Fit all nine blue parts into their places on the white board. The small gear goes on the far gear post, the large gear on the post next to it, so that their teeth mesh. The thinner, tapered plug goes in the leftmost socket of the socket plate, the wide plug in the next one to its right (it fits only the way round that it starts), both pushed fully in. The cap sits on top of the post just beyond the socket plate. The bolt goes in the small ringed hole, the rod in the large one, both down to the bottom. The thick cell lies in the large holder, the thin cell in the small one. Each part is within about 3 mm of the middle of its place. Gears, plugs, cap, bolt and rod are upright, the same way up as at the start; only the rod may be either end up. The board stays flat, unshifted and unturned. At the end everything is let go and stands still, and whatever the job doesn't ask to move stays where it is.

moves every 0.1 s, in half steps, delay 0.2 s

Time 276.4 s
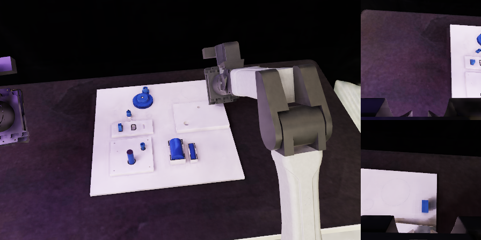C547 R524676434485568571598501520026 L414637363486577563598500522025

R500442527520500502500
R502458521516502501500
R502482511508502500500
R502504502
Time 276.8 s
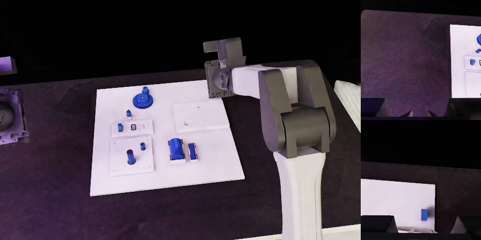C547 R524668437484560578598500520026 L414637363486577563598500522025

R501514494
R501516494
R499516494
R499514494
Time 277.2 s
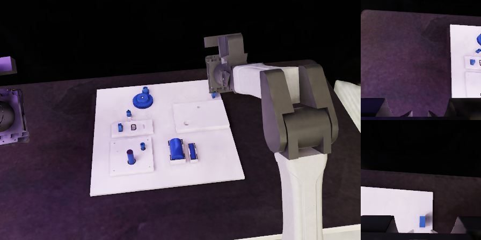C547 R524667438484559580598500520026 L414637363486577563598500522025

R499514494
R497514493
R497512495
R499510496
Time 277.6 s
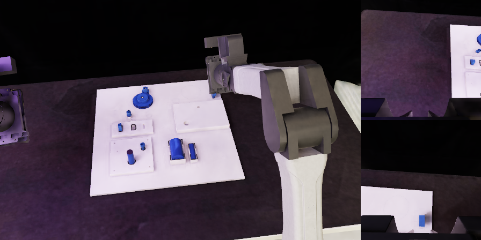C547 R525667438485559579598500519026 L414637363486577563598500522025

R498508498
R498508498
R495514511
R493520525
R490526535
R492532539
R494532529
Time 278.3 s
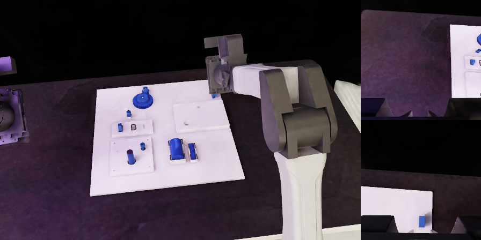C547 R524668440485558580598500519026 L414637363486577563598500522025

R495530521
R496526518
R497522514
R497522514
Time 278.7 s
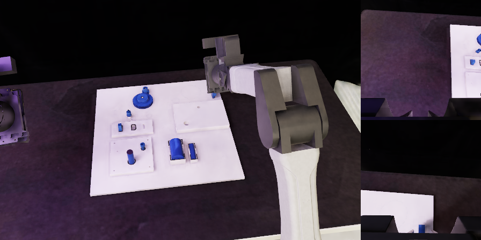C547 R524671443485559579598500519026 L414637363486577563598500522025

R497522512
R497524514
R495524513
R497520514
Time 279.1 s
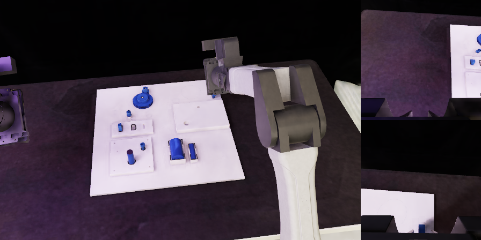C547 R524674443485560578598500519026 L414637363486577563598500522025

R497514514
R497510516
R497508516
R495508515
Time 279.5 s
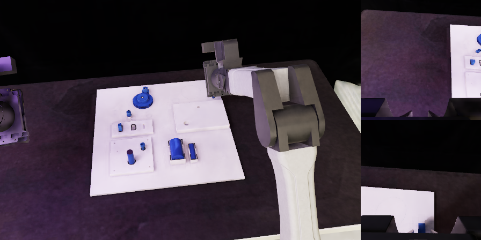C547 R524675443485561578598499519026 L414637363486577563598500522025

R497508516
R497504516
R495496513
R497488512
R498486510
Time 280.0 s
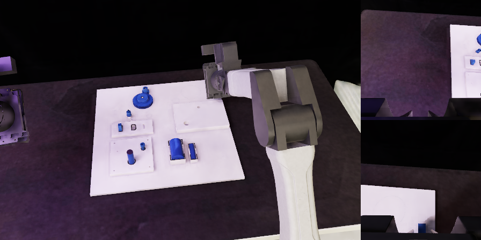C547 R524678443485562577598499519026 L414637363486577563598500522025

R499492506
hold
hold
hold
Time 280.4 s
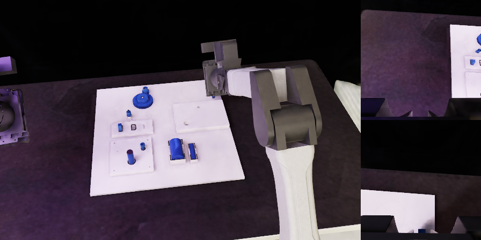C547 R523676445485560579598499519026 L414637363486577563598500522025

hold
hold
R499502496
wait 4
R500502498498500500474
R500502498498500500474
R500502498498500500487
R500502498498500500492
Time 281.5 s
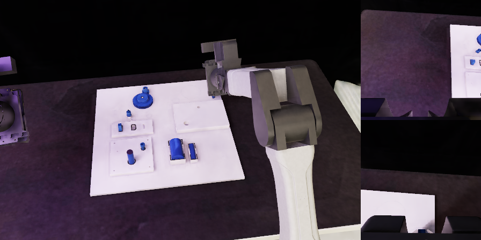C547 R523676445485560579598499519009 L414637363486577563598500522025

R500502498498500500492
R500502498498500500492
R500488498
R500476498
R495450495
R490428492
R466420476498500498492
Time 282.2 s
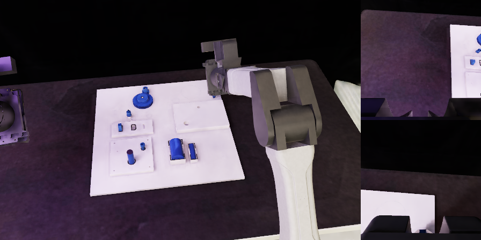C547 R523675445485561578598499519009 L414637363486577563598500522025

R443412463
R439414462502500498492
R427420460504502499492
R429432458502504498492
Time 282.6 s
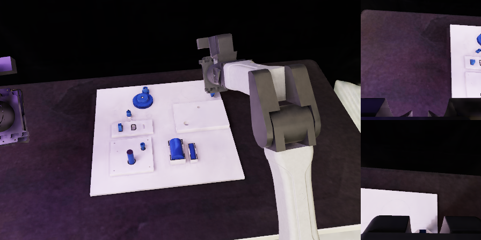C547 R518671442486564576598497520009 L414637363486577563598500522025

R431444452501508496492
R451450463502508498492
R451446463504508499492
R447442462504508499492
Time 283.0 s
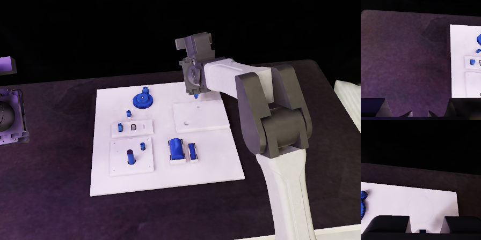C547 R506669435488566575598494521009 L414637363486577563598500522025

R440442456504510499492
R448442464506506501492
R443440463506506501492
R443440463506508501492
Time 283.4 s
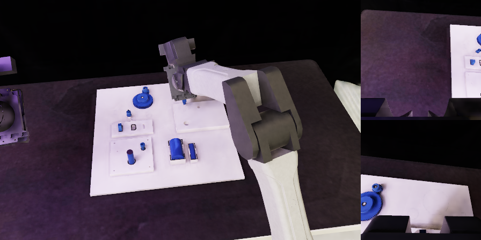C547 R496669430492567574598491519009 L414637363486577563598500522025

R437438460506510499492
R448444466506508501492
R445454461502506500492
R448466458500508498492
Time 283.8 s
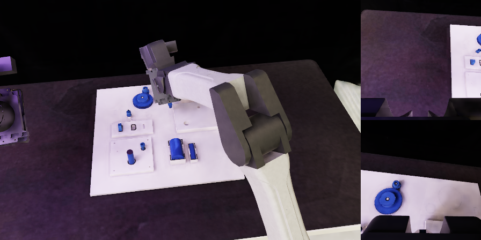C547 R486666424494566575598489518009 L414637363486577563598500522025

R440472454499510496492
R429484450497508495492
R428504445493506494492
R458524456490506492492
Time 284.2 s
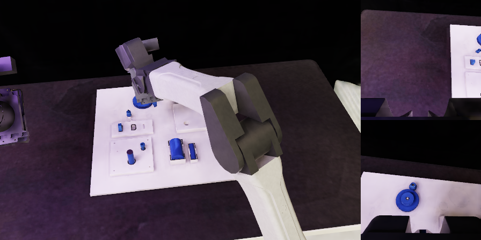C547 R475659420495563577598488516009 L414637363486577563598500522025

R480540461488508489492
R488542469490510490492
R493532478493508494492
R494532482495506497492
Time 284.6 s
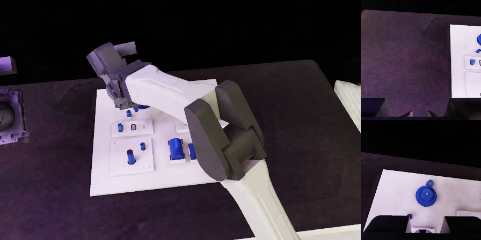C547 R468661414498565576598486515009 L414637363486577563598500522025

R495534487
R498532489
R498538489
R496542489
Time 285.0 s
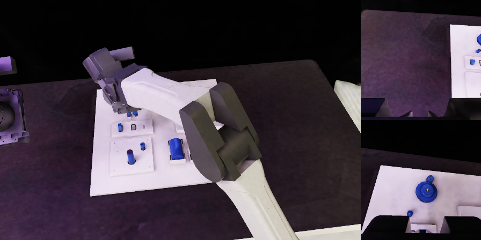C547 R467663413500566575598485514009 L414637363486577563598500522025

R496542489
R494544489
R490544490
R488538491
